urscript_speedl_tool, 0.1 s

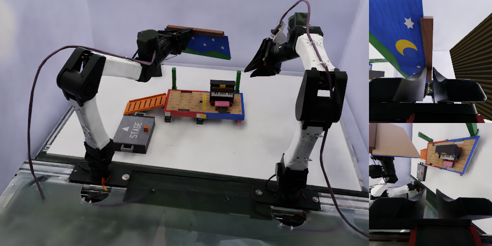R 228 581 990, -65 57 50, 70 70 10, 28. L 14 509 1133, 51 -18 84, -22 -97 -8, 16. Camera 863, 0 63 77, 100 0 0

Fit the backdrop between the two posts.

speedl(in_tool([0.003, 0.026, 0.000, -0.39, 0.40, -0.12]), a=5) # right
rq_move(176) # right
speedl(in_tool([-0.027, -0.061, 0.128, 0.16, 0.68, 0.13]), a=5) # left
rq_move(255) # left
